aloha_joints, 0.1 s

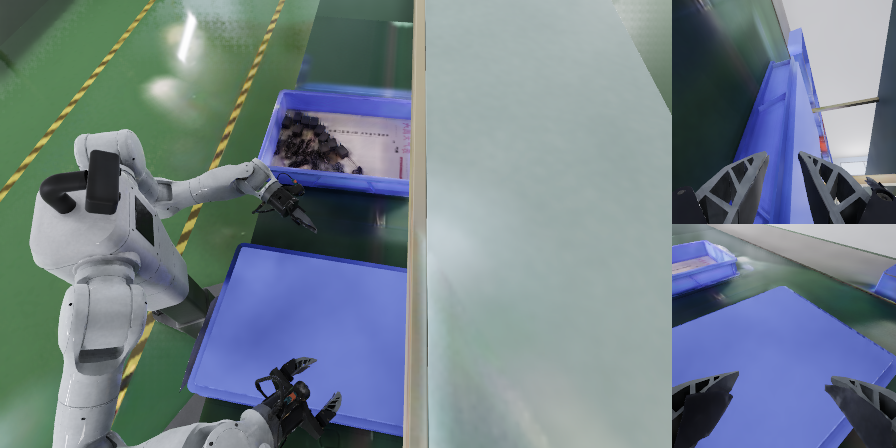R joints -129 -44 150 -122 36 51 53, 353 -395 231, 73 34 -59, 41 -91 -2, 79. L joints 95 -74 -87 -107 -96 52 13, 438 43 108, 55 -80 -24, -7 -33 94, 24. Camera 355 -491 1038, 14 49 -86, 96 -28 0
[1.654, -1.288, -1.524, -1.869, -1.674, 0.915, 0.231, 0.31, -2.249, -0.771, 2.619, -2.122, 0.623, 0.897, 0.919, 1.00]

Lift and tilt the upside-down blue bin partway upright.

[1.618, -1.318, -1.496, -1.795, -1.762, 0.920, 0.264, 0.31, -2.249, -0.771, 2.619, -2.122, 0.623, 0.897, 0.919, 1.00]
